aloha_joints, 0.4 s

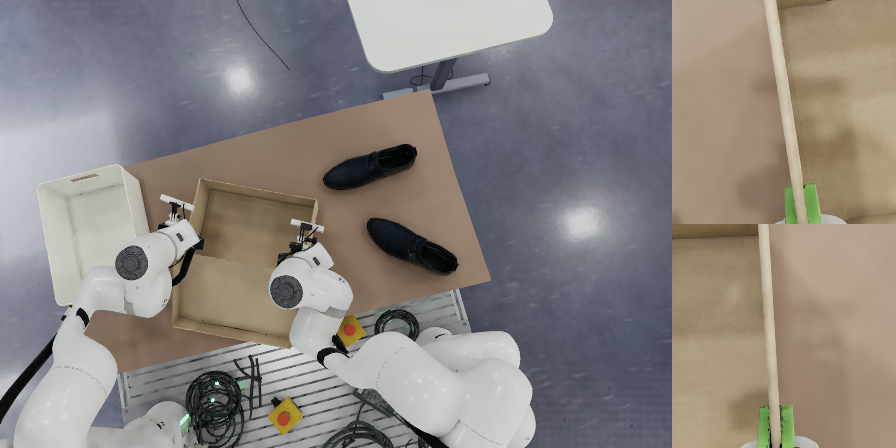R joints -5 -21 52 -148 -3 142 76, 345 -112 97, 28 -13 -95, -41 -91 0, 7. L joints -19 -8 -6 -144 0 156 3, 481 180 96, 28 -13 -95, -43 -90 0, 7. Camera 199 -155 1445, 15 -4 -99, -25 -97 0
[-0.334, -0.144, -0.106, -2.510, 0.006, 2.720, 0.044, 0.08, -0.080, -0.360, 0.911, -2.580, -0.048, 2.473, 1.322, 0.08]

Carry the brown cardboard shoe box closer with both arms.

[-0.333, -0.138, -0.106, -2.515, 0.009, 2.734, 0.042, 0.00, -0.090, -0.353, 0.923, -2.583, -0.059, 2.484, 1.335, 0.00]
